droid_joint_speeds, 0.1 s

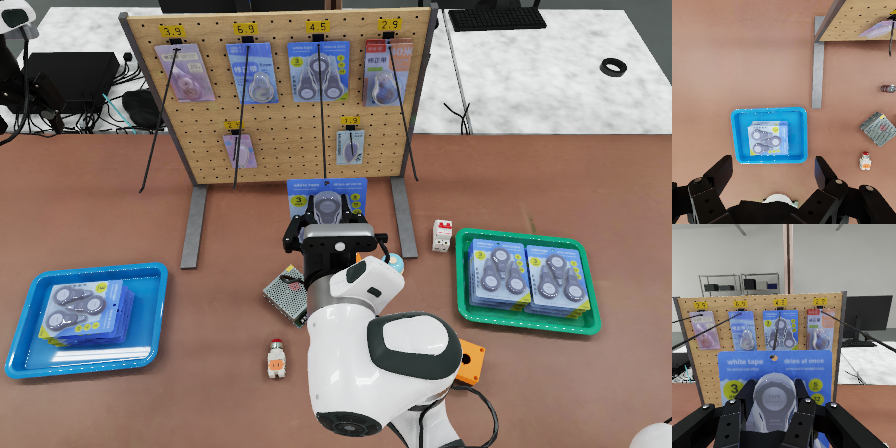R joints -33 -62 80 -126 -23 162 89, 410 11 439, 98 4 -18, 4 -100 0, 47. L joints 5 -2 -7 -90 2 85 -5, 530 514 482, -5 3 -100, 4 -100 -3, 89. Camera -4 -2 1010, 55 0 -84, 0 -100 0

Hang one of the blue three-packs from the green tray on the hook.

[0.01, 0.01, -0.01, 0.00, 0.00, -0.02, -0.01, 0.92, 0.00, 0.00, 0.00, 0.00, 0.00, 0.00, 0.00, 0.01]
